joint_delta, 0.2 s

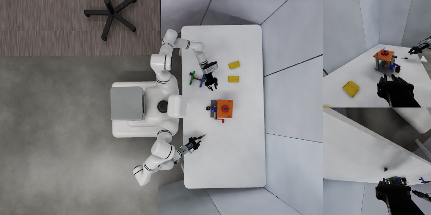R joints -34 91 -127 -95 -34 -13 230, 240 -225 66, 72 37 -59, -47 88 -3, 19. L joints -8 -94 113 63 57 51 -73, 349 133 101, 40 -79 -47, -89 -46 0, 18. Camera -17 -50 2007, 0 3 -100, 100 -2 0

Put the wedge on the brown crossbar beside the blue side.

R506552505546500500487499 L500500500500500500500499
